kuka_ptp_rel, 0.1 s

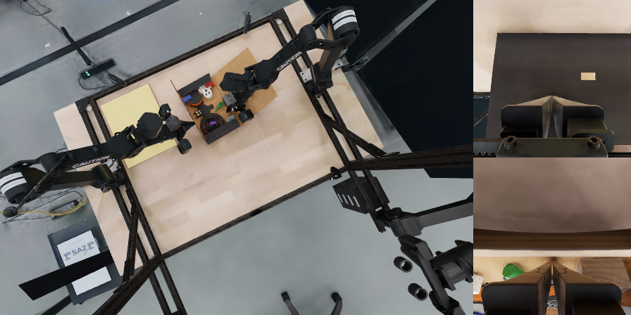R joints -14 101 43 2 -11 -16, 67 -83 14, -4 57 -82, -100 -8 0, 0. L joints 10 82 31 17 5 3, 52 79 101, 6 -82 -57, 100 8 -1, 0. Camera -201 4 871, 8 -3 -100, -43 -90 -1

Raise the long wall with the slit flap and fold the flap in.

R: PTP_REL {A1 -0.11, A2 -0.02, A3 -0.02, A4 -0.02, A5 -0.06, A6 -0.09}
L: PTP_REL {A1 -0.14, A2 1.21, A3 0.84, A4 0.86, A5 -0.13, A6 0.06}
